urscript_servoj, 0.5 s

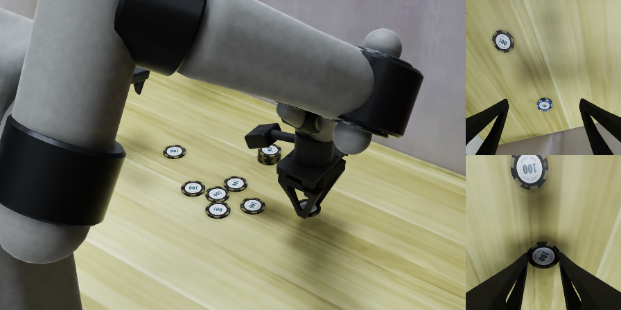R joints -59 30 -78 -88 4 46 -51, 455 -105 43, 3 2 -100, 100 1 3, 39. L joints -59 63 -69 -99 -13 7 -65, 430 273 113, 1 -1 -100, -94 34 -1, 88. Camera -343 -554 768, 66 49 -57, 60 -80 0
servoj([-1.0323, 0.5321, -1.3697, -1.5305, 0.0636, 0.7994, -0.8844]) # right
rq_move(145) # right
servoj([-1.0212, 1.1042, -1.2112, -1.7341, -0.2190, 0.1185, -1.1279]) # left
rq_move(5) # left

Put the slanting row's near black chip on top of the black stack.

servoj([-1.0589, 0.3086, -1.2945, -1.3482, 0.0125, 0.8481, -0.9663]) # right
rq_move(162) # right
rq_move(1) # left
